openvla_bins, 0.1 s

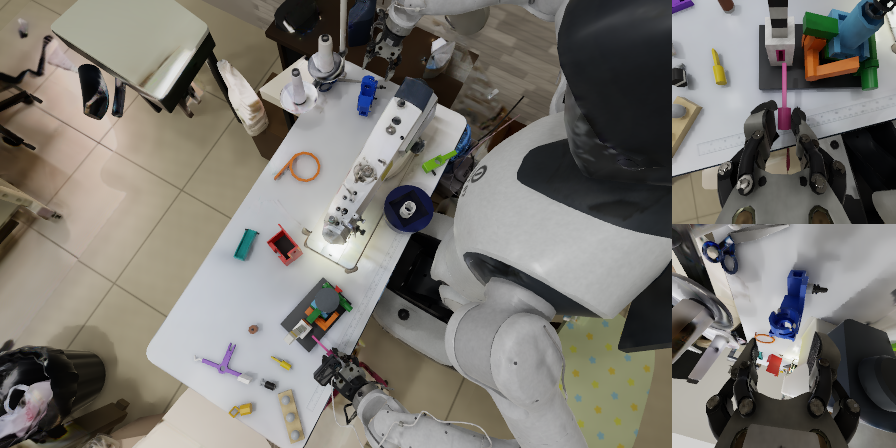R 121 -473 999, -31 41 86, 93 32 19, 72. L -12 373 906, -55 -33 77, 68 -71 17, 18. Camera 1017, 0 -24 -97

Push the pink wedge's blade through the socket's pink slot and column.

128 128 128 128 128 128 152 128 128 128 128 128 128 0
